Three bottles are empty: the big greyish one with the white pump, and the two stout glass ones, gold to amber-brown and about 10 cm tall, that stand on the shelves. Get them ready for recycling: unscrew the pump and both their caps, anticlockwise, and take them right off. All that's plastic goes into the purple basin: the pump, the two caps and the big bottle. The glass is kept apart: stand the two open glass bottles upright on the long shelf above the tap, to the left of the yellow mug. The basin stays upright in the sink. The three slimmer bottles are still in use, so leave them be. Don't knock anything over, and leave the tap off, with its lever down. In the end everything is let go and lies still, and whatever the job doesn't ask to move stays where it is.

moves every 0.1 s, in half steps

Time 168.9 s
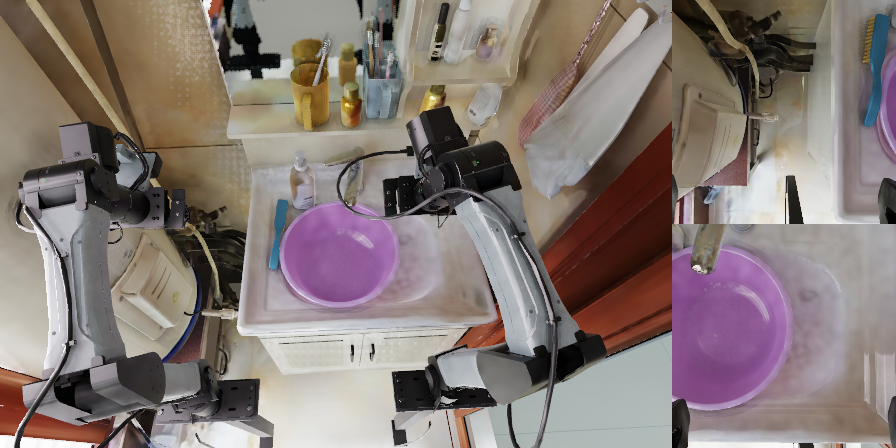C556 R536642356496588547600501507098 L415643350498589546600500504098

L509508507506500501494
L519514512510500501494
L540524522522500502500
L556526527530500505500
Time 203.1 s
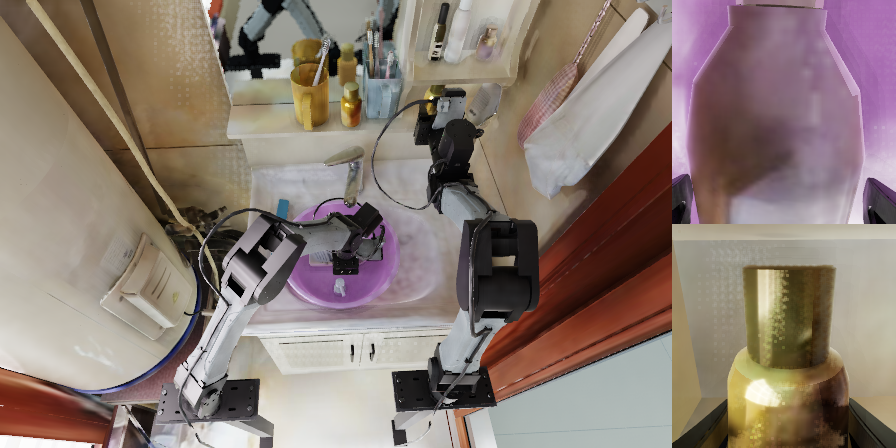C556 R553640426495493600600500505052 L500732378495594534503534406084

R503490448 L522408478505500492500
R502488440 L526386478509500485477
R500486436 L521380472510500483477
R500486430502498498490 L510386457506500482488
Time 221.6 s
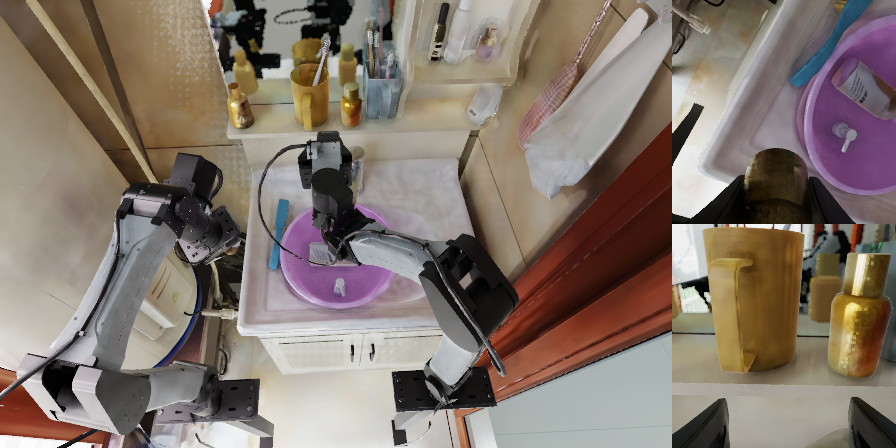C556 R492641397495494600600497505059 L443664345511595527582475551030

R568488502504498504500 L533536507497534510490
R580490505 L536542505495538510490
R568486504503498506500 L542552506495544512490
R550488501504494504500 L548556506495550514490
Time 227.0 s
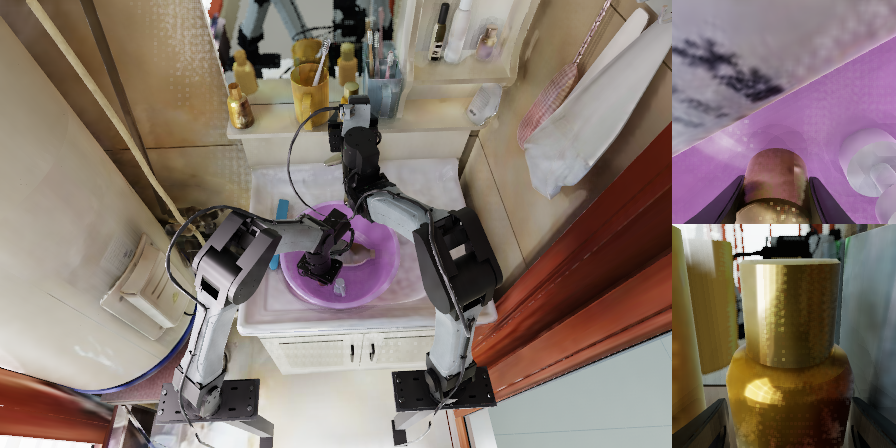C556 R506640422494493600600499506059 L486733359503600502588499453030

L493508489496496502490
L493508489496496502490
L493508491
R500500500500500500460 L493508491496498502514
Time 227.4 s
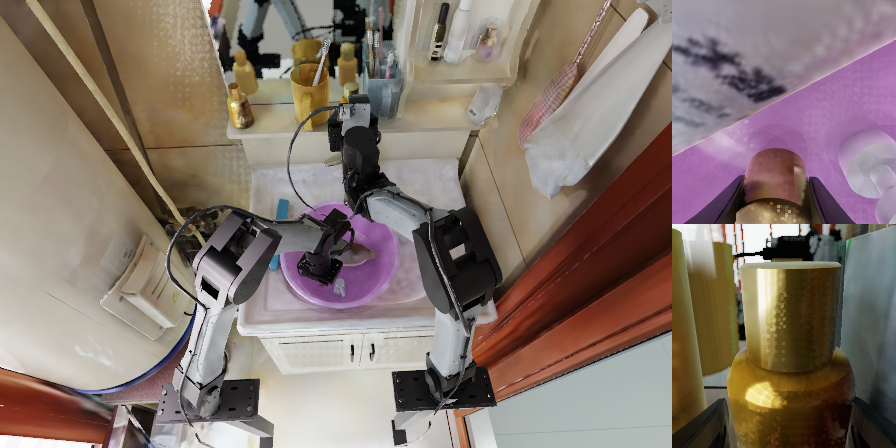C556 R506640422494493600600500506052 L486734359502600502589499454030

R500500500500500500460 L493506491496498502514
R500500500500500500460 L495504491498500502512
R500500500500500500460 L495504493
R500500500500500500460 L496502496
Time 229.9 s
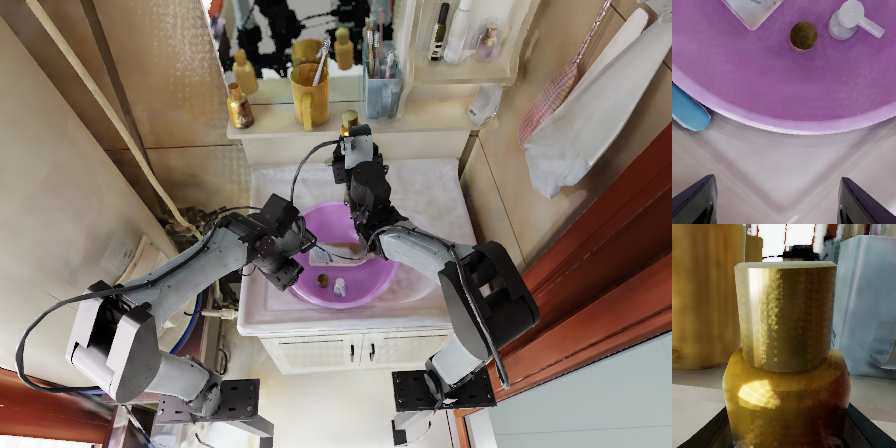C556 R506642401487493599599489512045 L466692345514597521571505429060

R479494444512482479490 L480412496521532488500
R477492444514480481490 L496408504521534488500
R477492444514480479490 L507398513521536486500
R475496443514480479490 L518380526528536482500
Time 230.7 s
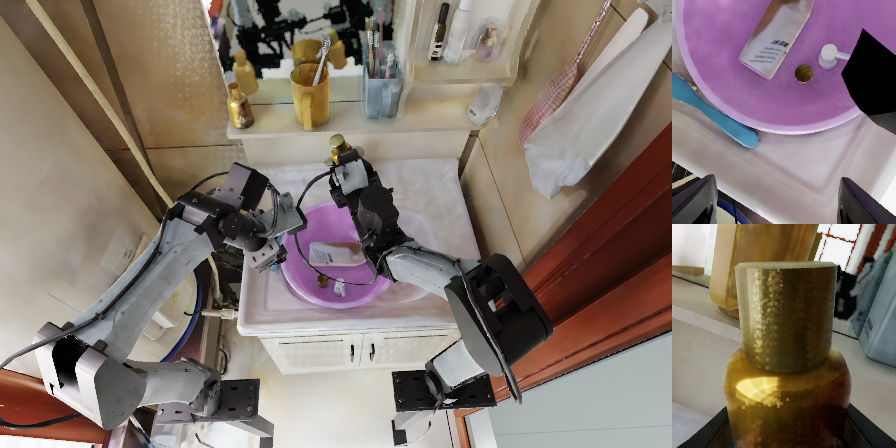C556 R502647392471492595592470525045 L466669348528591529550512414060

R481490450514482483490 L515398515521528486500
R479496446514480481490 L516384524526530484500
R480492452513484487490 L516412518521524486500
R480492452513484485490 L517414514519526488500
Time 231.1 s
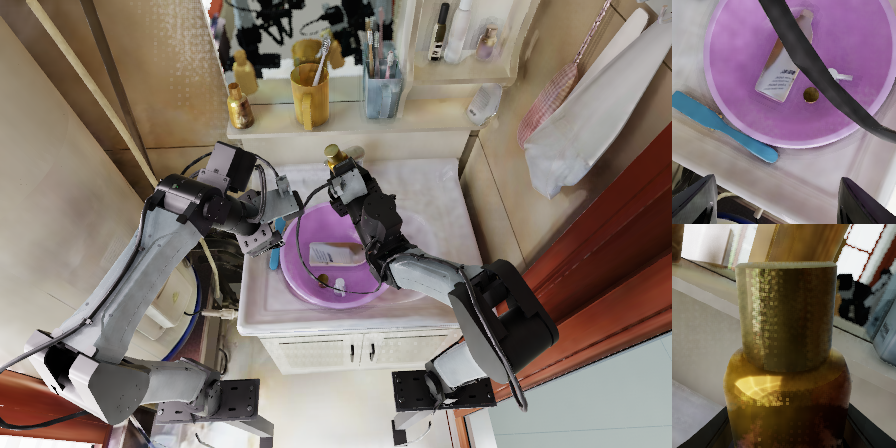C556 R500650388464492593587462531045 L467656350535587533541517411060

R481494450513484485490 L517408514519528488500
R481496446516482481490 L518388520526532484500
R484490454513484487490 L515412513521526486500
R483494450516482483490 L531424515521528486500
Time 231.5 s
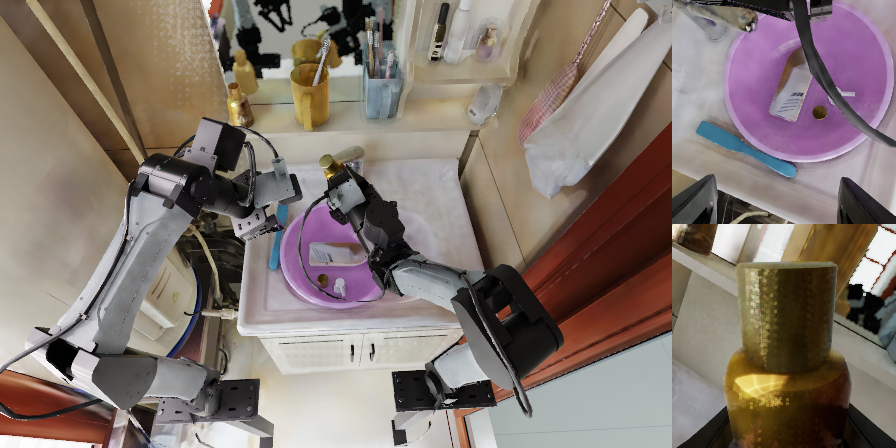C556 R498652384458493590582455535045 L469645354543583536532523408060

R481496446516480483490 L541434516521530488500
R481500446514482483490 L543436516521528488500
R477500444516480481490 L541450510519524488500
R479498444516480481490 L542460506517522490500
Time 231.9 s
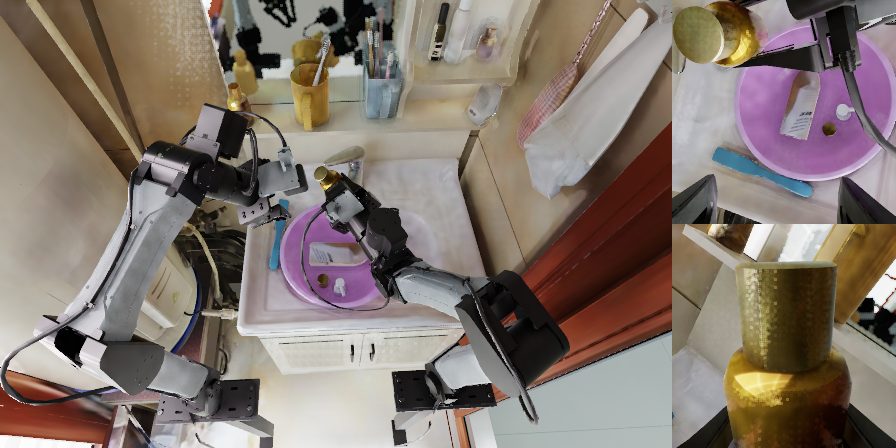C556 R496654379450495587575447540045 L474641357548580536524527407060

R481500446516482481490 L540466506515520489500
R483498450516482483490 L530466503513514491500
R484498454513484485490 L520464500511510491500
R486498459511486489490 L514462497511510491500
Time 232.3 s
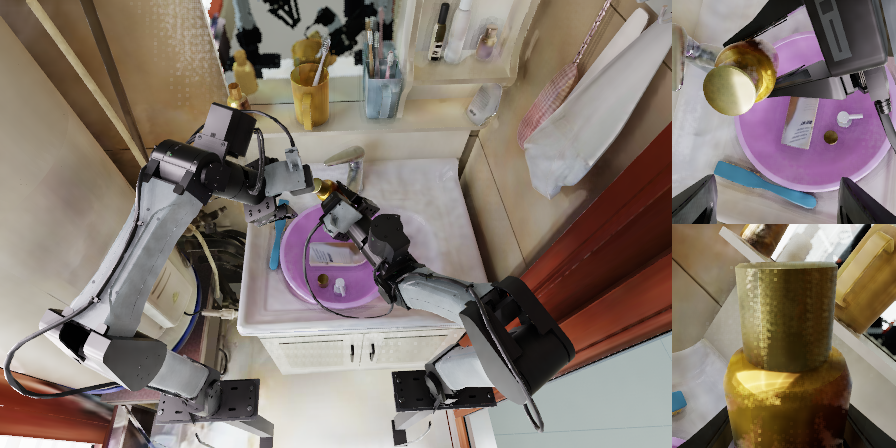C556 R494656375444496583568440542045 L476641358550579535521528406060

R488496459511488489490 L514464499511508491500
R489498465509490493490 L512466497511508491500
R491500465509490493490 L512466497511508491500
R491500465509490491490 L510470497509506493500
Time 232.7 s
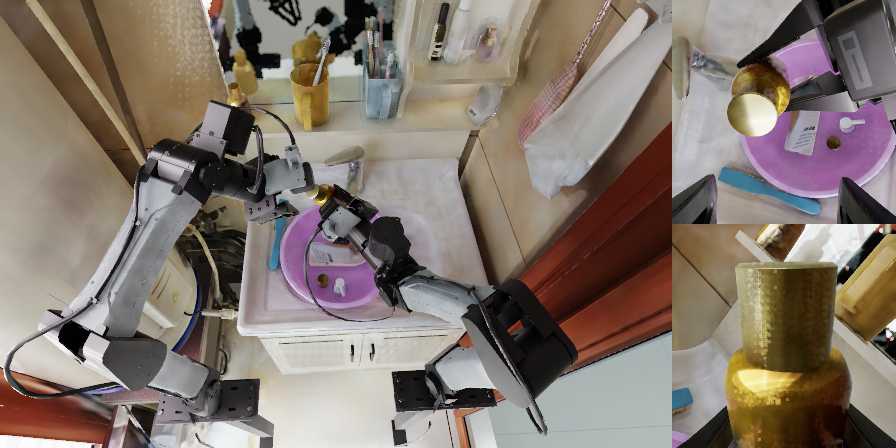C556 R493657373441497581564437544045 L477639358552577536519530407060

R491498465509490493490 L506478497507504495500
R493494469509492495490 L502486496
R494494473506494497490 L500492496
R496494476506494499490 L500494496
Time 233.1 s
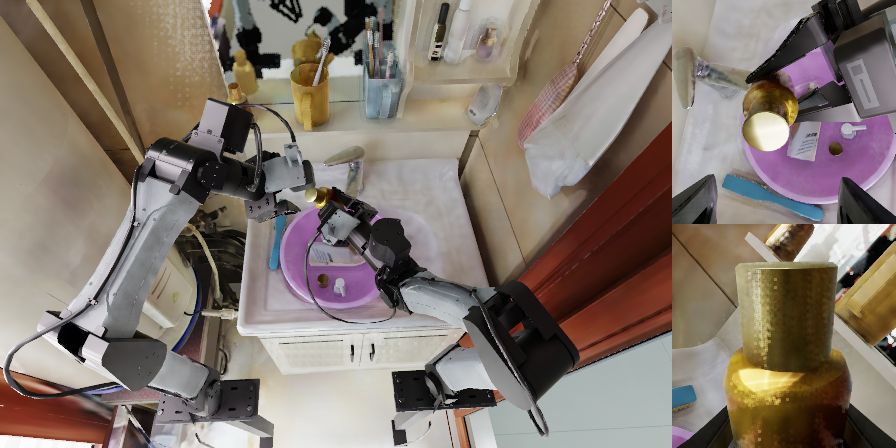C556 R493657372440497580562435544045 L478637358554576536519531407060

R496494476506494499490 L498494498
R496494476506496499490 L498496498
R498492482 L498496498
R499492490
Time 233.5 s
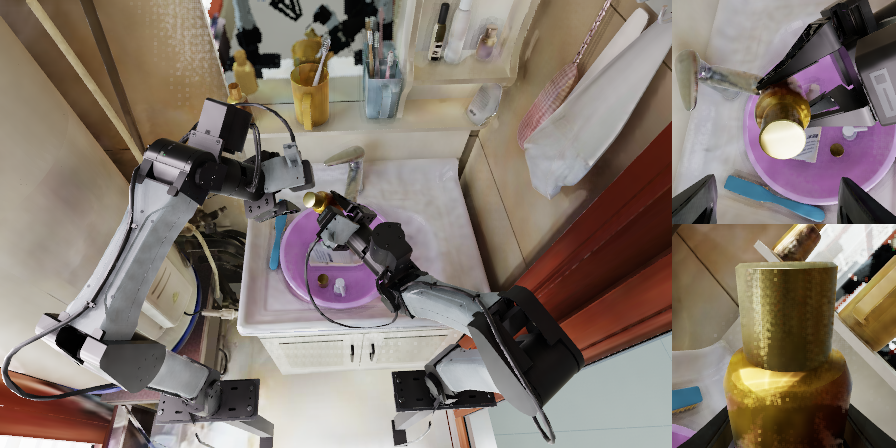C556 R492657369438497578560433545045 L478637358555575537519532407060

R502494496
hold
hold
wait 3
L504508502502502502500
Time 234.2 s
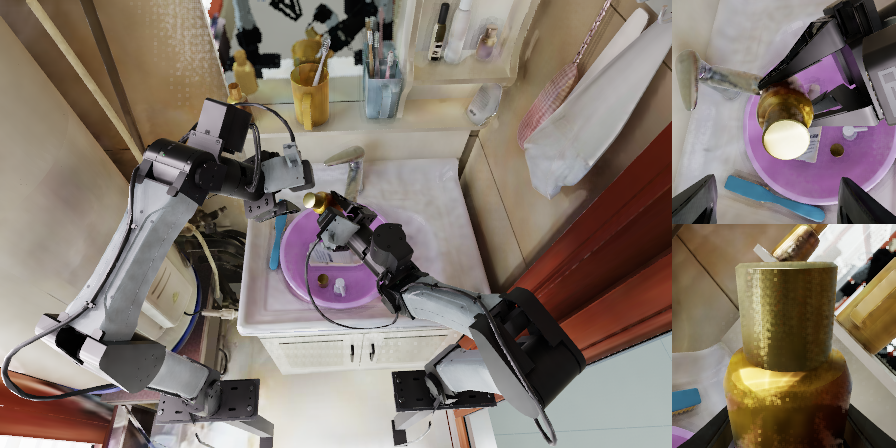C556 R492656369438496578560433544045 L478636358555575537518532407060

L510516505
L521536512504506504500
L527558515503508508500
L528576519499506512500
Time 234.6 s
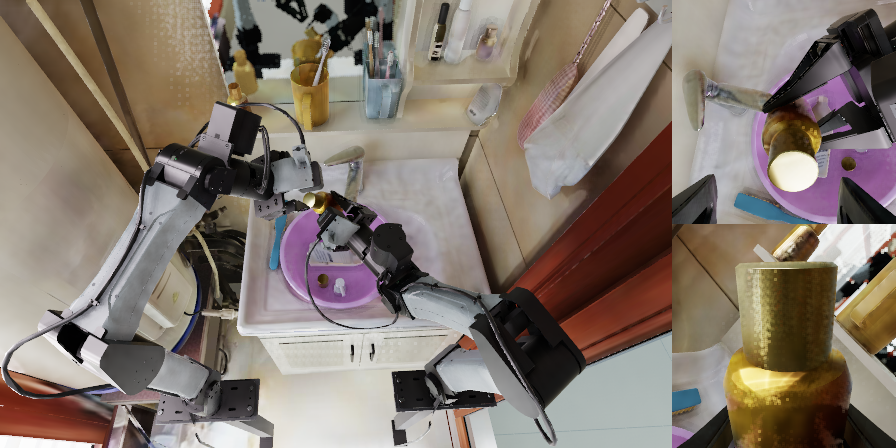C556 R492656369438495578560433544045 L483638360558572539515538409060

L526580520497504512500
L518572520493500511500
L511570515491498511500
L503558512491498509500
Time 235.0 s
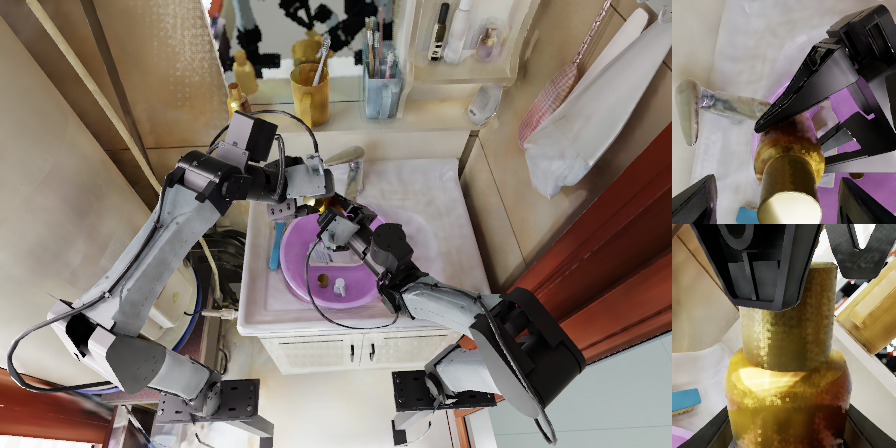C556 R492656369438495578560433544045 L487643362558572539512540409060

L497550508489496509500
L495544508489496509500
L495542508491496509500
L495542508491496507500
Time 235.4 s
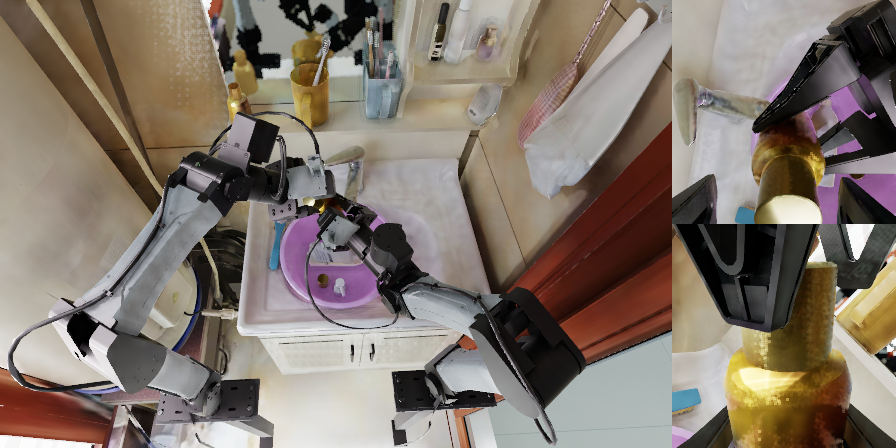C556 R492656369438495578560433544045 L487643362557572539512540409060

L497542506491498507500
L497536506491498507500
L498524504494498503500
L498510502498498502460
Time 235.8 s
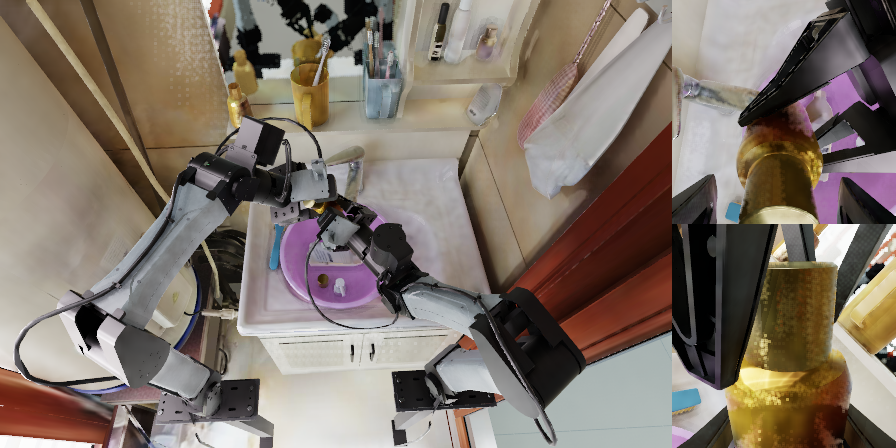C556 R492656369438495578560433544045 L487649363554575537512537408050

L498502498500500500460
L498498500500500500461
L498498500500500500472
L500498500500500500472
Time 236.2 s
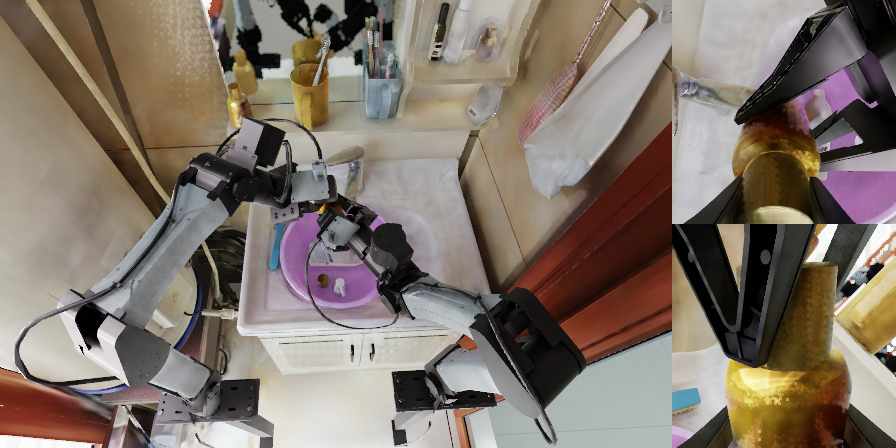C556 R492656369438496578560433544045 L487649363554576537512536408030

L498496500500500500472
R500502502 L498496500477468484490
R502504502 L500498500453436466490
R502504502 L500496500434408454490
R502504502 L498498500423394447490
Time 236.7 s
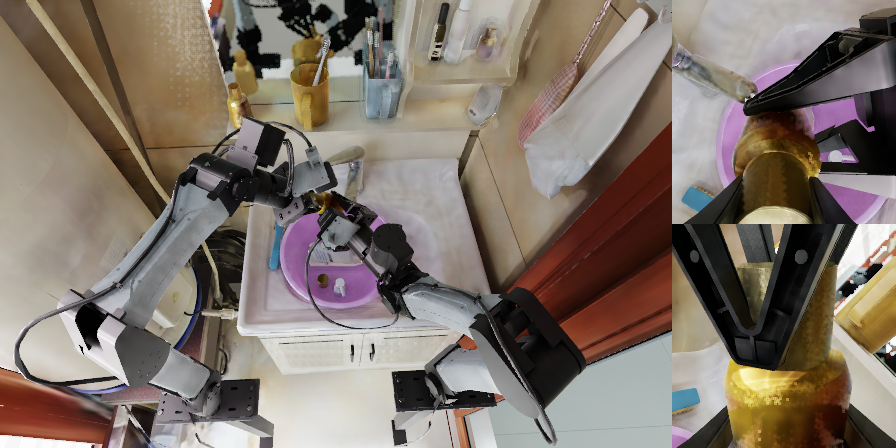C556 R492656369438495578560433543045 L487649362554576536541514410030

R504506504 L498498502419388442490
R504508504 L498498502417386442490
R505510507 L496498502417384442490
R504512504 L496498504417384442490
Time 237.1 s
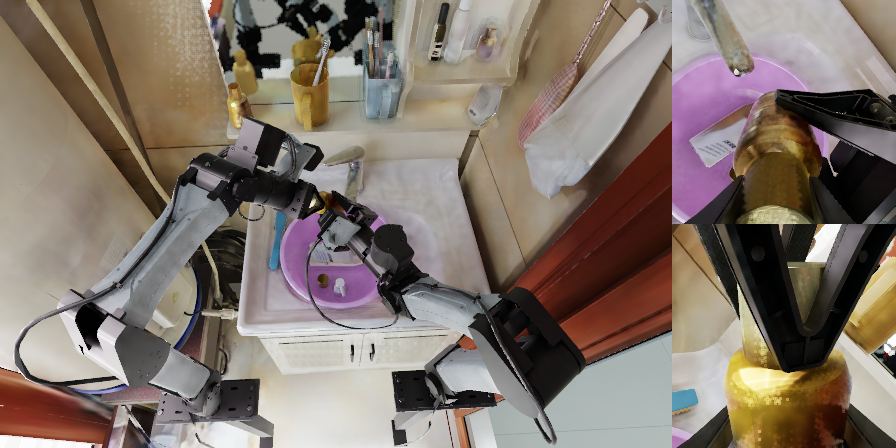C556 R492656369438494579561433543045 L488649362555575536579467448030

R503516506 L496498504417384442490
R503516506 L496498504417384442490
R503514506 L494498503417382444490
R503512506 L494498503417382444490
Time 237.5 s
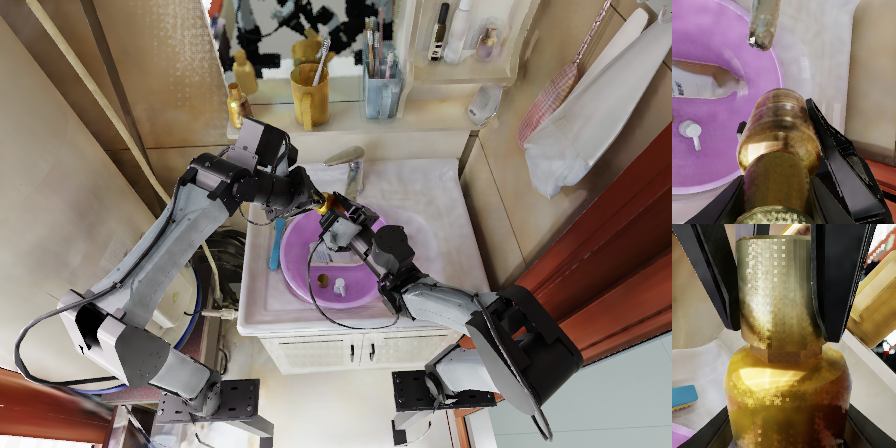C556 R493657369439495579561433543045 L488649362555575536576437515030

R501510506 L494498503417382444490
R503512506 L494498503417382444490
R505512507 L490494501439414460490
R505514507 L488490501464446477490
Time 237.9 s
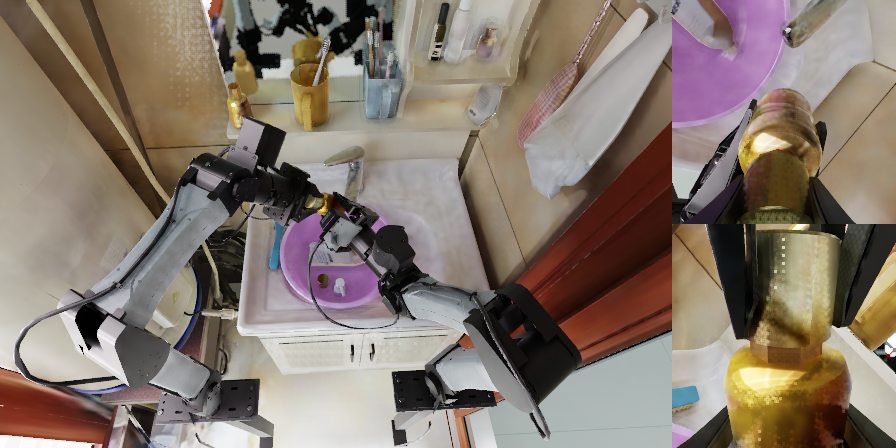C556 R493658369438494578560433543045 L488649362555575536542438566030

R507514509 L484484499483472488490
R507514509 L482480494494486495490
R509512511 L480474494498492498490
R509510511 L479468492
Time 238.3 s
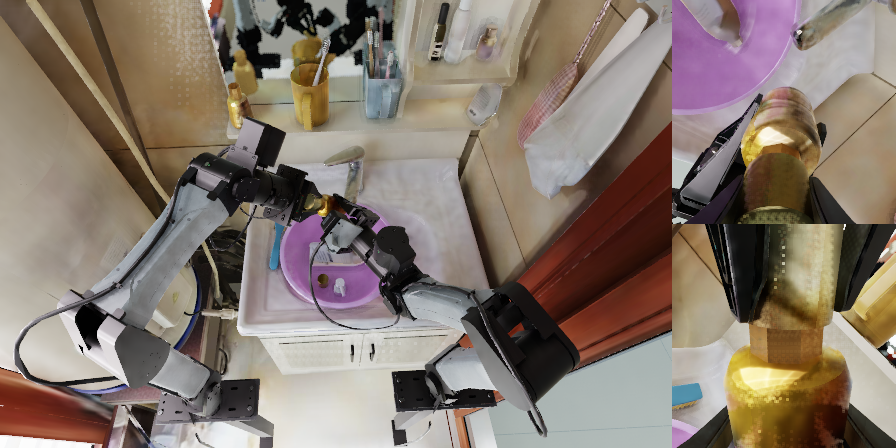C556 R493659369436495577559433544045 L487649361554576535533443575030

R509508511 L482466496504496498490
R513510513 L482466496504496498490
R515512515 L478464496506496499490
R515512515496504500490 L480466498506496499490
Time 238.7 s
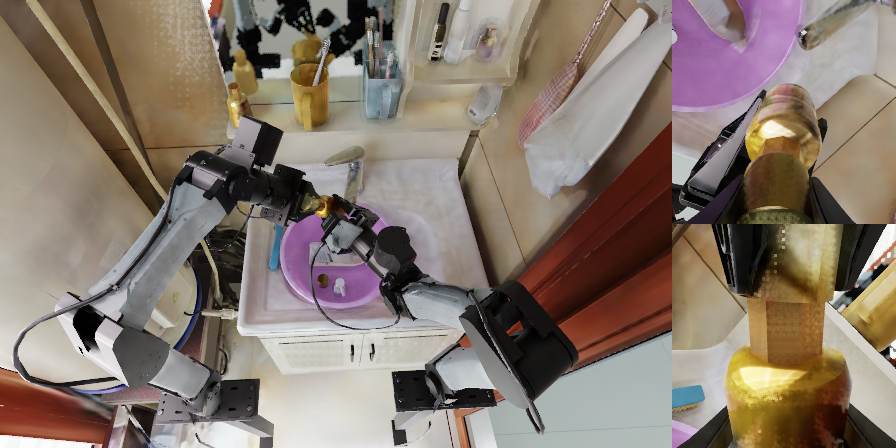C556 R493659369435494576559432545045 L486648360554577534533444576030

R513510513 L484468499506496499490
R511508513 L486472501506496499490
R511508513496504502490 L486474501506496499490
R511508513496504502490 L486474501506496499490
